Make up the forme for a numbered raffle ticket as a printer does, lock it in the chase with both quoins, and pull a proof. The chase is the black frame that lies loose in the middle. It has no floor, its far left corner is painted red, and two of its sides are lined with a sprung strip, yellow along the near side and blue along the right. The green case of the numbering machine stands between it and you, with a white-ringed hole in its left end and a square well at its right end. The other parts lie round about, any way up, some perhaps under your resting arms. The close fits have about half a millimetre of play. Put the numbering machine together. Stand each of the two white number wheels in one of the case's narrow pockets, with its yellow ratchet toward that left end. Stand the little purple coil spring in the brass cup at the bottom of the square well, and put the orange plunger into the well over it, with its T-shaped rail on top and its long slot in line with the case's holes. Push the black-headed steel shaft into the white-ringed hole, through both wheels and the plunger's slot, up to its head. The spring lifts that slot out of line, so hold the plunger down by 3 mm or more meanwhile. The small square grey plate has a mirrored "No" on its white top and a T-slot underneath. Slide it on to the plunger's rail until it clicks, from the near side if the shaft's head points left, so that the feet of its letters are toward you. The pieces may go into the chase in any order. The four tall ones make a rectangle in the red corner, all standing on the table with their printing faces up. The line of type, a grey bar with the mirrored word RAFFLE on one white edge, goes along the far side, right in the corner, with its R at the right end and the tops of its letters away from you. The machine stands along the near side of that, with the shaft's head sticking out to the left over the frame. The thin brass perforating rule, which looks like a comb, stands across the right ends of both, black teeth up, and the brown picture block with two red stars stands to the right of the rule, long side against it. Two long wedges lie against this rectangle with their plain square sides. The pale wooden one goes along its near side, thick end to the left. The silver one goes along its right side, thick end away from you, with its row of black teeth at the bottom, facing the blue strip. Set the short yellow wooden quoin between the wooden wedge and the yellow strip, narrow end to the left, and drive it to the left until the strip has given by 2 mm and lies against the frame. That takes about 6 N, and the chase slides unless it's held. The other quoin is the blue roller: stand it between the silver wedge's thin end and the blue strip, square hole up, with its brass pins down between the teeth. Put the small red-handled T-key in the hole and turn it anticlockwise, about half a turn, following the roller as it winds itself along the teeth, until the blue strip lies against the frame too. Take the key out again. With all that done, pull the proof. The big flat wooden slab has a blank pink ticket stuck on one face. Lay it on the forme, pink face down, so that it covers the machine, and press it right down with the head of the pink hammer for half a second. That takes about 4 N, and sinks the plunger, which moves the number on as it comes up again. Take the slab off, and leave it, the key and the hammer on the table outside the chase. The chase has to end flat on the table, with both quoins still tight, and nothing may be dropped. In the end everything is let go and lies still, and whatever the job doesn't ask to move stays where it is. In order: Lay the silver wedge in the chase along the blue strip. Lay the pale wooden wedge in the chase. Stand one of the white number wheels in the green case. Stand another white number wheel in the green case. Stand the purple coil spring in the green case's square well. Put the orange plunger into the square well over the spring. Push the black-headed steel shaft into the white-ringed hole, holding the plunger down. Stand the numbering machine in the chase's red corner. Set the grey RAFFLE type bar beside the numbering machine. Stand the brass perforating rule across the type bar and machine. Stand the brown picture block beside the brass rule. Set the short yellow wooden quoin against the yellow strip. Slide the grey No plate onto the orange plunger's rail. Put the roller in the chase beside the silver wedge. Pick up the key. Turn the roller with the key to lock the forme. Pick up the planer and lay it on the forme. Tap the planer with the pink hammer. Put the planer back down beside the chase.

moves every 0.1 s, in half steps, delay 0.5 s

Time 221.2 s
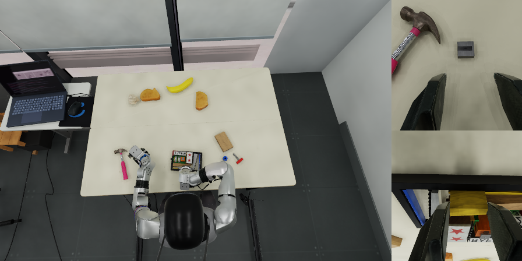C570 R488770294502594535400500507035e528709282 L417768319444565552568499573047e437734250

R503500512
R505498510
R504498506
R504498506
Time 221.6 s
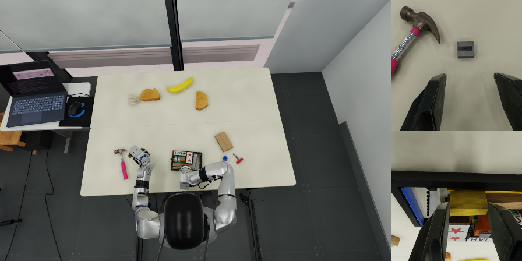C570 R488770295502594535400500506035e529708282 L417768319444565552568499573047e437734250

R502498504
R502498504
R502498504
R502498504
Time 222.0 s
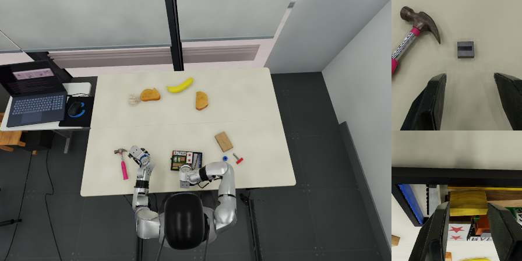C570 R488770297502593535400500506035e529708282 L417768319444565552568499573047e437734250

R500498504
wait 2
R500504502
R500510500
R500512500
R498514500
R498516500
R498514500
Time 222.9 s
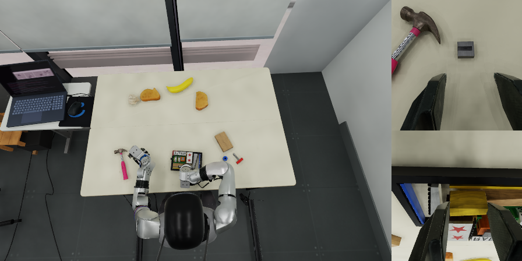C570 R488770297503594535400500507035e529708282 L417768319444565552568499573047e437734250

R494512500
R488510499
R488508499
R484506499
